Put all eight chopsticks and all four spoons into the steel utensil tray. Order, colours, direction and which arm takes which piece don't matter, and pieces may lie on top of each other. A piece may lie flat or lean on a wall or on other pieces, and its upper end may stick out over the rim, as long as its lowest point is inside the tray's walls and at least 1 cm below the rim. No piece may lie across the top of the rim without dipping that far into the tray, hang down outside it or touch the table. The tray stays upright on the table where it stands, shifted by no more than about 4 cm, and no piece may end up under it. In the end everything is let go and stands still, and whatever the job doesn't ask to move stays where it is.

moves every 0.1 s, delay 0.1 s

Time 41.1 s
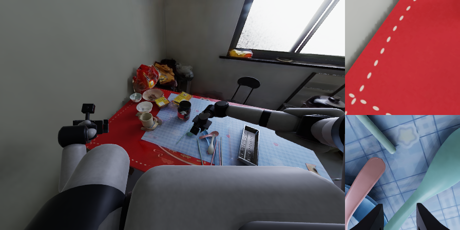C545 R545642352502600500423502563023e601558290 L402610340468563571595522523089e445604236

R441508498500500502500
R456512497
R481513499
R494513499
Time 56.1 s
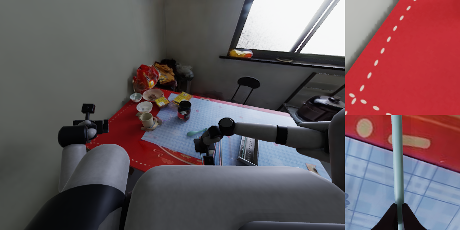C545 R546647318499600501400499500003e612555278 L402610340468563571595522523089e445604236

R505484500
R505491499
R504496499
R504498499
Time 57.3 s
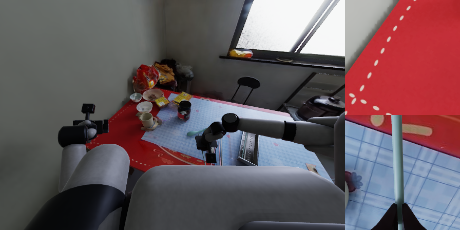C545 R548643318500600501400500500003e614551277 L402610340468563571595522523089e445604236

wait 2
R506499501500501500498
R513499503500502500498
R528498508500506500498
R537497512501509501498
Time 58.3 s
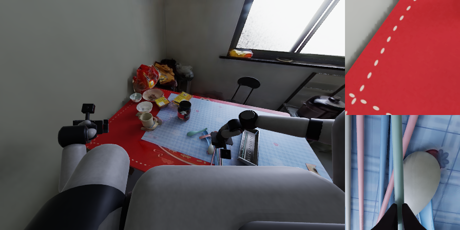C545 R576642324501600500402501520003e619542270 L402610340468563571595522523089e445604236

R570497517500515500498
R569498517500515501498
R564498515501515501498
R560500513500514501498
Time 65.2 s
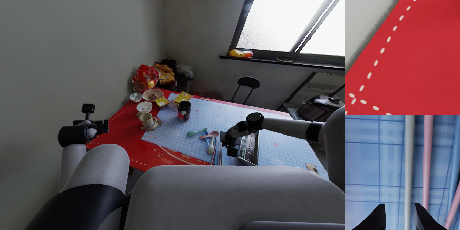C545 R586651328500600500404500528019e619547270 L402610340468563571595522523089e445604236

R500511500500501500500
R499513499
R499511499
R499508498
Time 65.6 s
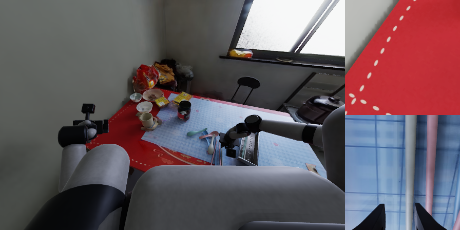C545 R586656328500600500404500529019e618549271 L402610340468563571595522523089e445604236

R499505499
R500503500
R500501500500501500481
R499500499500501500481
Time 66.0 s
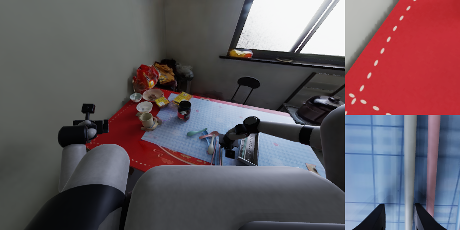C545 R586657328500600501404500529006e618550271 L402610340468563571595522523089e445604236

R499500498500500500494
R500500497
R501500497
R501500498
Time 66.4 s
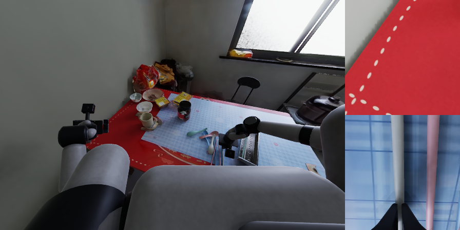C545 R586657329501600501404500530003e618550271 L402610340468563571595522523089e445604236

R500497498
R500495497
R500486498
R502478497
R504471499
R505470498
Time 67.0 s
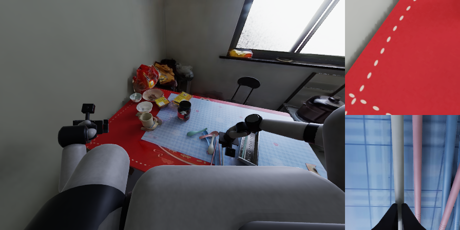C545 R584650329499600502405499530003e619546270 L402610340468563571595522523089e445604236

R505477497
R505483496
R504492494
R503497495
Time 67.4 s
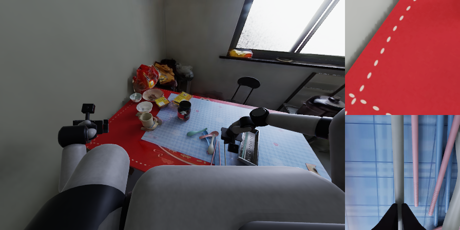C545 R585643330499600503405499530003e620541269 L402610340468563571595522523089e445604236

R502500495
R502499495
R502500495
R502500495
R502500495
R502500495
R502499495
R502499496
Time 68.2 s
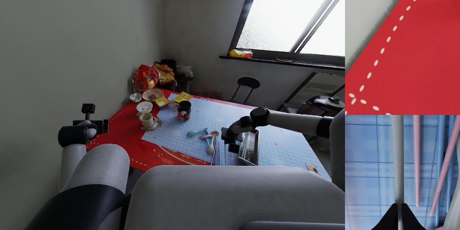C545 R585643329500600502405500530003e620541269 L402610340468563571595522523089e445604236

R501499498
R501499499
hold
R501499499
R501499499
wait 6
R509499502500502500498
R518498505500504500498
R536498512500507500498
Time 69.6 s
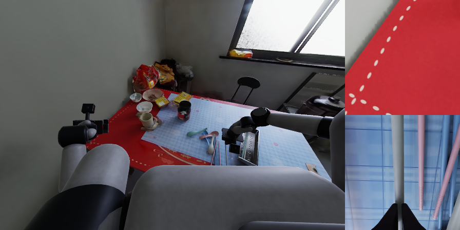C545 R588643329501600500405501531003e620541268 L402610340468563571595522523089e445604236

R547497517500509500498
R556498518500511500498
R555499518500511502498
R552503517500511501498
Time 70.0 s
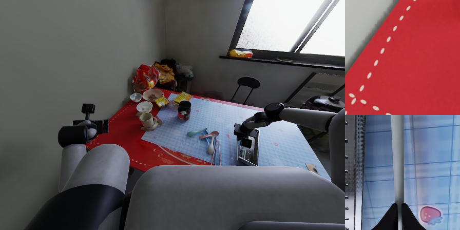C545 R613641336502600500411502545003e620541270 L402610340468563571595522523089e445604236

R544506517501509502498
R529512512500506502498
R519516507500504501498
R502520503
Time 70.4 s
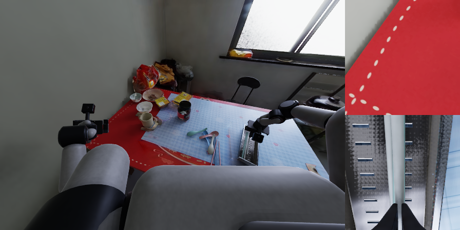C545 R630644340503600500417502555003e618547274 L402610340468563571595522523089e445604236

R494521502
R494520501
R496518501
R496513501
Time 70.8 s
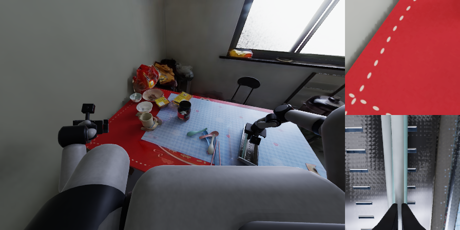C545 R629651341502600500416502555003e616552276 L402610340468563571595522523089e445604236

R495510501
R496505501500500502514
R497502501500500501512
R497501501501500501509
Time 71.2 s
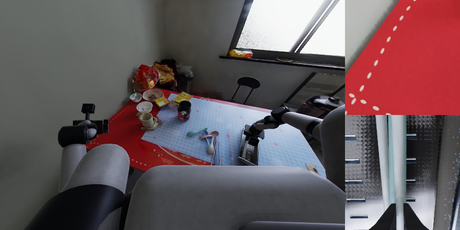C545 R629653341501600499416501555014e615554277 L402610340468563571595522523089e445604236

R497501502
R498501501
R498501501
R498501501
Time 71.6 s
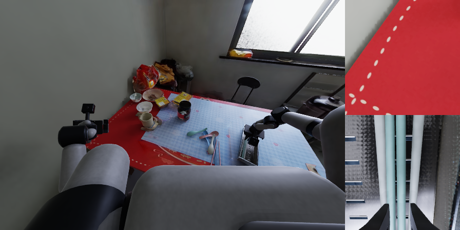C545 R629653341501600500416501555014e615554277 L402610340468563571595522523089e445604236

R498501501
hold
hold
hold
hold
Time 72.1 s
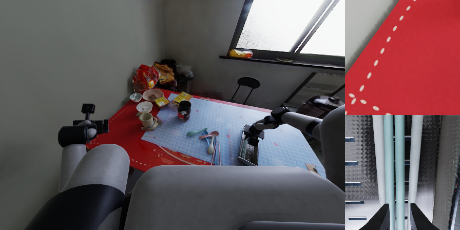C545 R628654341501600500416501555014e615554277 L402610340468563571595522523089e445604236

hold
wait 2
R499492501
R499485501
R501475499
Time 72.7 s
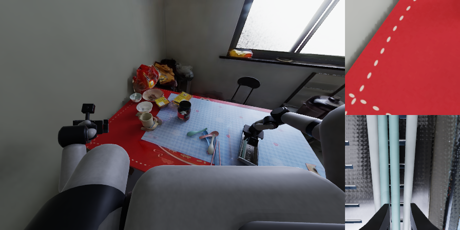C545 R626653341498600500416499554014e616553276 L402610340468563571595522523089e445604236

R509465500
R502468502500502498513
R494475502500503498513
R477487505500506499507
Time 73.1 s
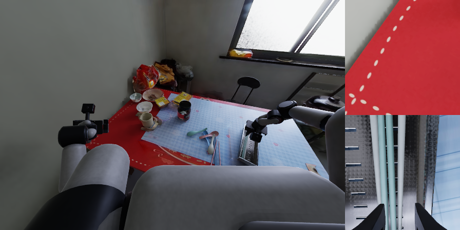C545 R625641342500600501417499556026e618546274 L402610340468563571595522523089e445604236

R466495507499509499500
R454497509499511499500
R445496512499513499500
R437495514500514500500
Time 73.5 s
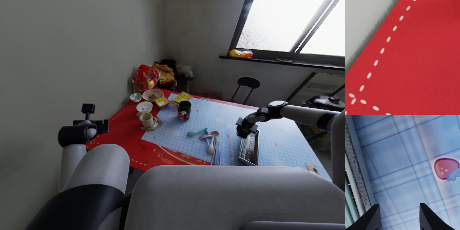C545 R607641346501600500428501569026e617544274 L402610340468563571595522523089e445604236

R433496515500514500500
R430498513499514501500
R429498514499515501500
R432498512499514500500
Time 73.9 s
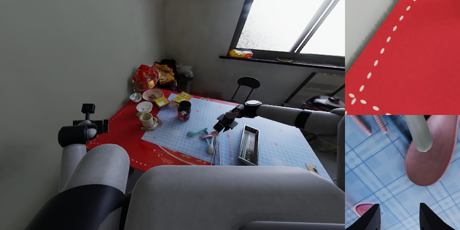C545 R581641353501600501446500584026e613548279 L402610340468563571595522523089e445604236

R433498510499512501500
R442500509499510501500
R450502507498509501500
R465507503498506500500
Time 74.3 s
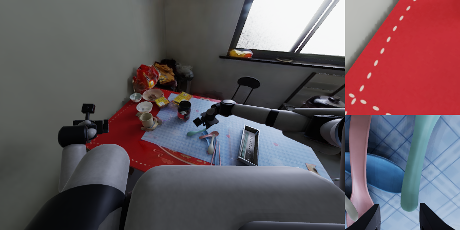C545 R556640359499600502461498592026e605555287 L402610340468563571595522523089e445604236

R479511502499504500500
R492514497
R500514496
R502510498
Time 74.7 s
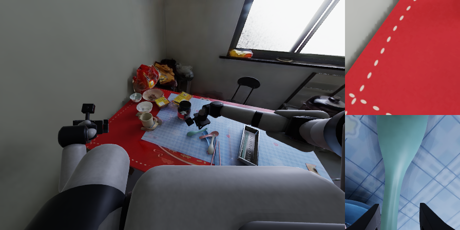C545 R551645359499600501465499594026e600560290 L402610340468563571595522523089e445604236

R499507499
R498503500
hold
hold
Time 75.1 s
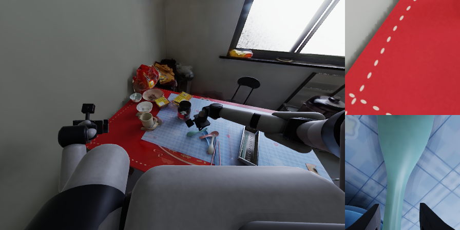C545 R551647359500600500465500594026e599561290 L402610340468563571595522523089e445604236

hold
R501503498499501499500
R501507498499503499500
R501511497499505500500
R501514497500505500500
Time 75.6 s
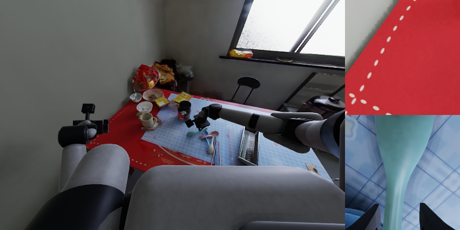C545 R551649359500600500468500595026e598562291 L402610340468563571595522523089e445604236

R501514498500503500500
R500512499
R500509500
R500506501
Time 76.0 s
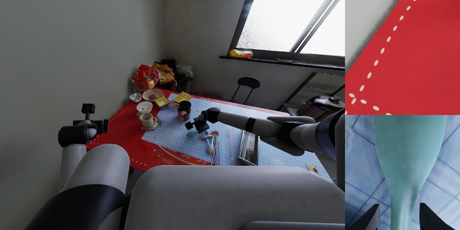C545 R552655358500600500471500596026e597565290 L402610340468563571595522523089e445604236

R499503501
hold
R499500500500500500474
R500499501500500500474
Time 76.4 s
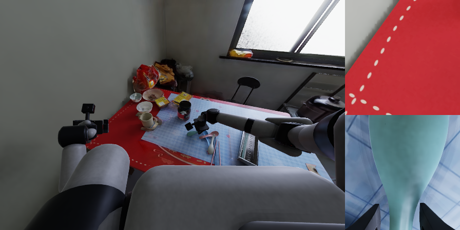C545 R552656359500600500471500596018e596566290 L402610340468563571595522523089e445604236

R500499500500500500483
R500499500500500500483
R500499500500500500483
R500496500
R500493500
R502484500
R501476499
